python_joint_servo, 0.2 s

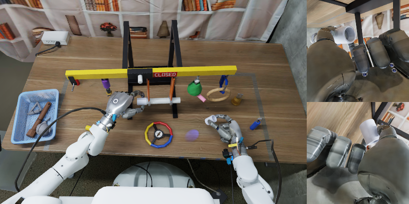R joints -99 -38 6 -122 23 -6 -16, 435 -257 102, 53 77 -35, -63 64 44, 30, tips -56 -141 236, -55 -180 235, -27 -142 137, -6 -144 132, 16 -145 128. L joints 65 48 28 -113 40 1 22, 495 55 148, 42 -61 -68, 87 6 49, 31, tips -49 149 227, -48 191 228, -21 153 128, -1 156 123, 20 157 118. Camera 0 -1 1015, 50 1 -87, 2 -100 0
right.servo_j([-1.728, -0.658, 0.097, -2.126, 0.405, -0.106, -0.276])
right.gripper.move(0.030)
right.move_thumb(-0.056, -0.141, 0.236)
right.move_index(-0.055, -0.180, 0.235)
right.move_middle(-0.027, -0.142, 0.137)
right.move_ring(-0.006, -0.144, 0.132)
right.move_little(0.016, -0.145, 0.128)
left.servo_j([1.132, 0.835, 0.489, -1.969, 0.700, 0.018, 0.375])
left.gripper.move(0.031)
left.move_thumb(-0.049, 0.149, 0.227)
left.move_index(-0.048, 0.191, 0.228)
left.move_middle(-0.021, 0.153, 0.128)
left.move_ring(-0.001, 0.156, 0.123)
left.move_little(0.020, 0.157, 0.118)

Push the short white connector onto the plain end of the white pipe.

right.servo_j([-1.667, -0.605, 0.058, -2.142, 0.505, -0.135, -0.255])
right.gripper.move(0.013)
right.move_index(-0.054, -0.180, 0.235)
left.gripper.move(0.013)
left.move_thumb(-0.049, 0.148, 0.227)
left.move_index(-0.048, 0.190, 0.227)
left.move_middle(-0.021, 0.153, 0.127)
